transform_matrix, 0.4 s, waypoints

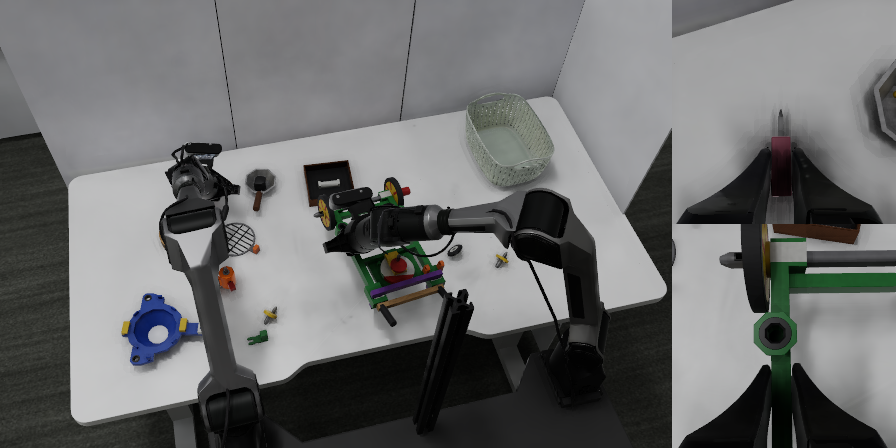R 310 41 104, 49 17 -86, 18 -98 -9, 12. L 563 292 18, 47 -17 -86, -33 -94 0, 12. Camera -433 230 1231, 57 -12 -81, -21 -98 0
right matrix: 0.857 0.176 0.485 0.310 0.106 -0.980 0.167 0.041 0.505 -0.091 -0.858 0.104; gripper: 0.012
left matrix: 0.815 -0.334 0.473 0.563 -0.288 -0.943 -0.170 0.292 0.503 0.003 -0.864 0.018; gripper: 0.012

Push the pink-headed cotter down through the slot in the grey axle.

right matrix: 0.857 0.177 0.485 0.310 0.108 -0.980 0.166 0.041 0.505 -0.089 -0.859 0.104; gripper: 0.000
left matrix: 0.815 -0.334 0.474 0.562 -0.288 -0.942 -0.169 0.292 0.503 0.001 -0.864 0.049; gripper: 0.000
